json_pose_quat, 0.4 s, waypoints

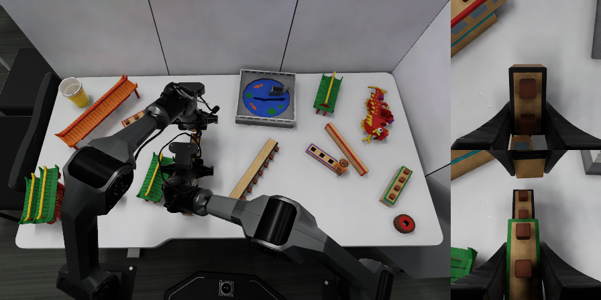R 342 114 52, 70 -3 -72, -5 -100 0, 31. L 439 102 85, 22 -5 -97, -5 -100 4, 31. Camera 2 -5 852, 42 2 -91, 1 -100 -2
{"right": {"position": [0.342, 0.114, 0.052], "rotation": [0.008, 0.926, -0.023, 0.377], "gripper": 0.031}, "left": {"position": [0.439, 0.102, 0.085], "rotation": [0.025, 0.993, -0.020, 0.110], "gripper": 0.031}}

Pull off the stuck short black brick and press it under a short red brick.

{"right": {"position": [0.337, 0.114, 0.043], "rotation": [0.009, 0.927, -0.023, 0.375], "gripper": 0.052}, "left": {"position": [0.439, 0.102, 0.092], "rotation": [0.027, 0.993, -0.020, 0.116], "gripper": 0.000}}
